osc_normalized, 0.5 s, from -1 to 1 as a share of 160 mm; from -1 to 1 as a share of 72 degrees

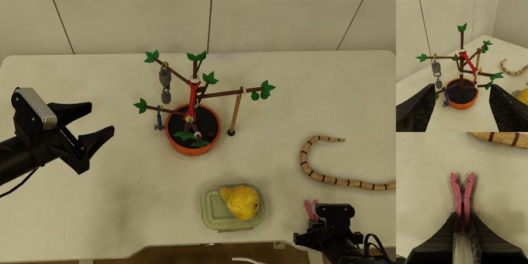R 242 -298 13, 61 2 -79, 4 -100 1, 13. L 327 163 319, 66 -69 -31, -72 -69 1, 60. Camera -2 0 855, 50 -2 -86, 1 -100 3

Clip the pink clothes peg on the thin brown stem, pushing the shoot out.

[0.123, 0.004, 0.245, -0.003, -0.071, 0.003, 0.86, 0.000, 0.000, 0.000, 0.000, 0.000, 0.000, -0.20]
